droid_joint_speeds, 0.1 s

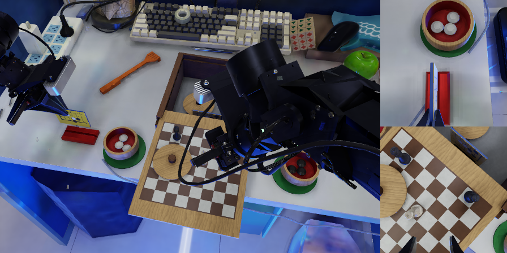R joints 35 100 87 -48 -1 -2, 357 -50 162, 36 30 -88, 61 -80 -2, 27. L joints 8 133 120 -83 33 105, 440 282 93, -3 -57 -82, -100 5 0, 3. Camera 75 -28 605, 57 8 -82, 13 -99 0

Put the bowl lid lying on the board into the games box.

[0.44, 0.38, 0.49, -0.19, 0.23, 0.30, 0.68, 0.00, 0.00, 0.00, 0.00, 0.00, 0.00, 1.00]
